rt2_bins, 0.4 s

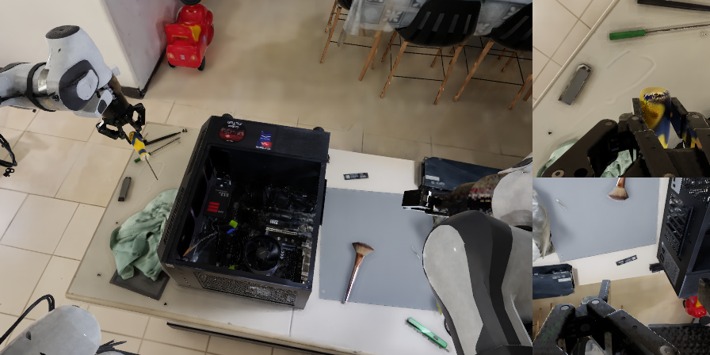R 391 -298 389, 40 17 -90, -1 98 18, 81. L 603 429 164, 0 -12 -99, 68 -73 9, 30. Camera 56 -62 966, 51 10 -85, 19 -98 0

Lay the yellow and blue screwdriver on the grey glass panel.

0 140 148 123 141 134 132 32 124 104 165 115 135 165 254
